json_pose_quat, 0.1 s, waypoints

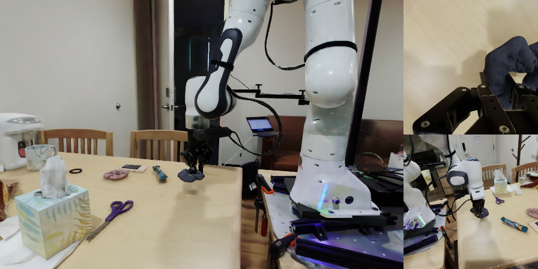R 379 -119 73, -2 1 -100, 72 69 -1, 24. Camera 251 629 387, 15 -96 -22, -99 -16 2
{"arm": {"position": [0.379, -0.119, 0.073], "rotation": [0.010, -0.392, -0.920, 0.000], "gripper": 0.024}}

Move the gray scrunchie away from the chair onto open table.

{"arm": {"position": [0.383, -0.089, 0.078], "rotation": [-0.001, -0.351, -0.936, 0.002], "gripper": 0.000}}
